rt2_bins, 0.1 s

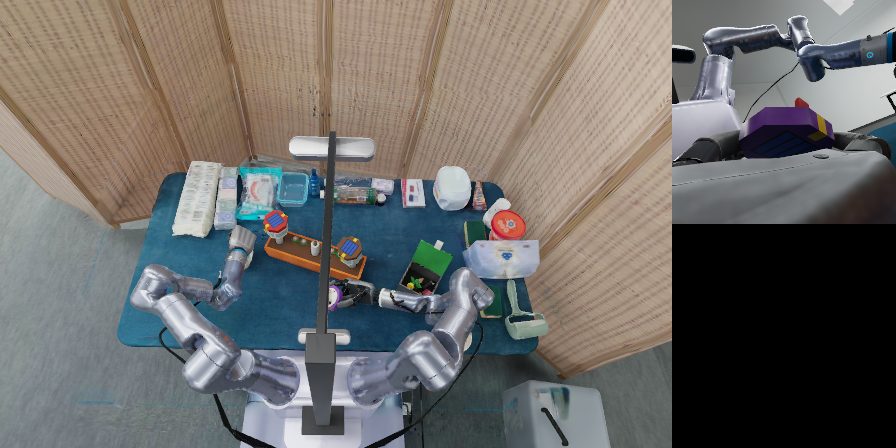R 266 -22 144, -38 82 44, 70 56 -44, 73, tips -16 85 134, -22 149 134, -28 82 85, -45 82 78, -63 85 72. L 451 301 82, 6 24 -97, 97 -24 0, 88, tips 0 72 140, 10 152 148, 16 84 79, 34 89 74, 51 88 66. Camera -188 -7 1331, 52 -1 -85, 2 -100 3

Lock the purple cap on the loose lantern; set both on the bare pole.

0 128 128 128 128 128 128 187 128 128 128 128 128 128 128 128 128 128 128 128 128 128 128 128 128 128 128 128 128 21 128 128 128 128 128 128 128 128 128 128 128 128 128 128 128
